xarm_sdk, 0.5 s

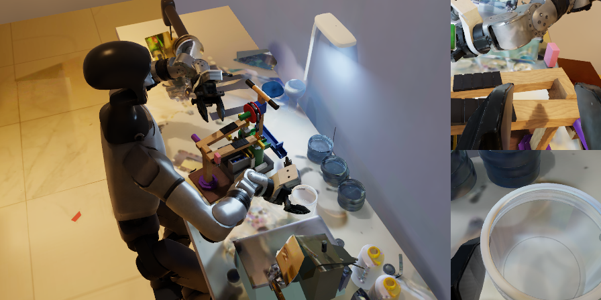R 381 -198 67, 84 -24 -49, -27 -96 1, 71. L 214 39 203, -8 -98 -18, -98 4 22, 37. Camera -43 -771 1028, 22 63 -75, 94 -33 0
right.set_servo_cartesian([381.4, -198.0, 66.6, 178.7, -60.5, -14.8])
right.set_gripper_position(740)
left.set_servo_cartesian([213.7, 39.3, 203.5, 129.8, -73.6, -43.1])
left.set_gripper_position(391)

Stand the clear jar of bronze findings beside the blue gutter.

right.set_servo_cartesian([386.7, -174.4, 67.7, 169.9, -59.3, 8.2])
right.set_gripper_position(634)
left.set_servo_cartesian([239.4, 87.1, 151.4, 164.1, -73.6, -65.5])
left.set_gripper_position(328)
